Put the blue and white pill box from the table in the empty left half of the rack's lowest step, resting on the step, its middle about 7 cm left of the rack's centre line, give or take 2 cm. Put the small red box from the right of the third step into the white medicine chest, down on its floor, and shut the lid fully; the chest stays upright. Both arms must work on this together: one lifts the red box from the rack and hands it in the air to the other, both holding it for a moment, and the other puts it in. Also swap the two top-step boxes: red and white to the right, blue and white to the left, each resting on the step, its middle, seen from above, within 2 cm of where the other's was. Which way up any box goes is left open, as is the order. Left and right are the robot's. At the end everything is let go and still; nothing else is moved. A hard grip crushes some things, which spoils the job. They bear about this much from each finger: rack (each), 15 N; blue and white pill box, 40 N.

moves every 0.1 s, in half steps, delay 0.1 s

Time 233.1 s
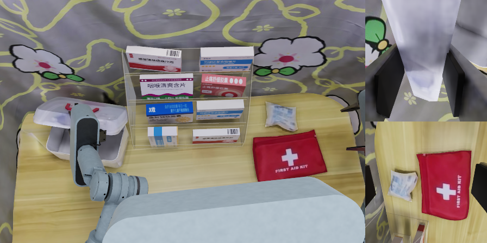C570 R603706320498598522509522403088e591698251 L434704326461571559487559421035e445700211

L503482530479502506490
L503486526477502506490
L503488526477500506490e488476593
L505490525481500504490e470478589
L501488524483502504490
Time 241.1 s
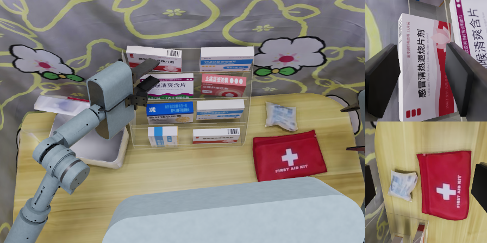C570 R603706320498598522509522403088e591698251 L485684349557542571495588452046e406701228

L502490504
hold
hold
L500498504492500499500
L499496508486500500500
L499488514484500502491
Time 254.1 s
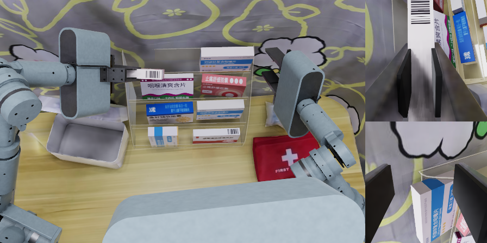C570 R550680353481552583501585447047e607701243 L475672340552575540496549413015e410683263

R497504510500500500461
R497504512500500500478
R497504512
R497504510
R497504510
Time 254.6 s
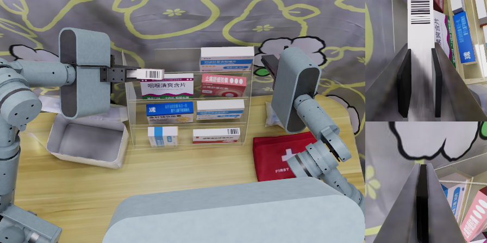C570 R549681356481552583501585447000e607700244 L475672340552575540496549413015e410683263

R497504510
R497504510
R497504512
R493504507
R488504503
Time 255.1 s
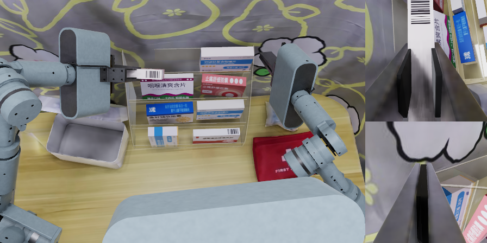C570 R548682359481552583501585447000e607700245 L475672340552575540496549413015e410683263

R482502502
R478502502
R476500499
R474500499
R472500499
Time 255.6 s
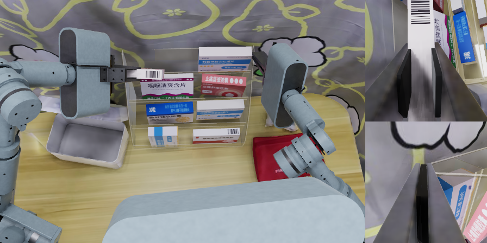C570 R544683359481552583500585447000e604700246 L475672340552575540496549413015e410683263

R472500499
R472500499
R472500499
R472500499e496494518
R472500499e498494520
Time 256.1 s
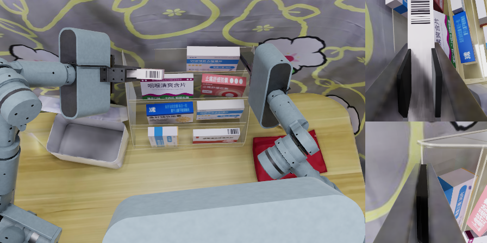C570 R536683359481552583500585447000e599699247 L475672340552575540496549413015e410683263

R474500499
R472500499
R472500499
R472500499
R472500499e496492520
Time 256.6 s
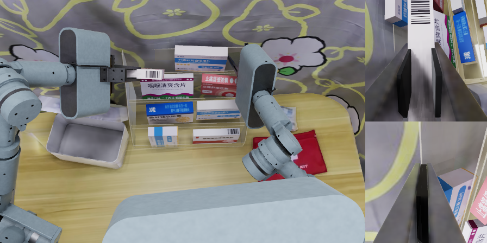C570 R529683359481552583500585447000e596698250 L475672340552575540496549413015e410683263

R472500499e497492524
R474498499
R474500499
R472500499
R472500497
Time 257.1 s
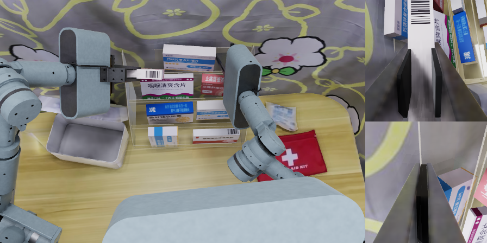C570 R522683359481552583500585447000e593696254 L475672340552575540496549413015e410683263

R472498499e490492517
R472500499e492490521
R472498499
R472500499
R472498499
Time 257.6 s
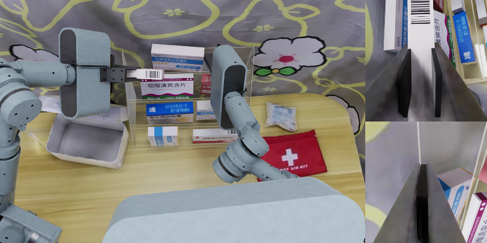C570 R515684358482552583500585447000e590695257 L475672340552575540496549413015e410683263

R472500499
R470500499
R472500499e490490517
R474500499e492490519
R476498499
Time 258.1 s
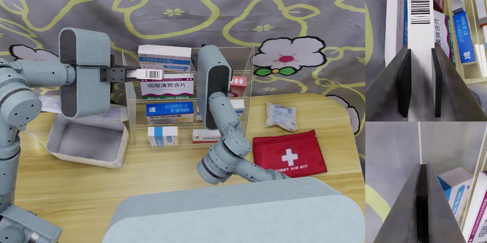C570 R507683358481552583500585447000e585693259 L475672340552575540496549413015e410683263

R484500498
R484500498
R482500498
R482498498
R490498501
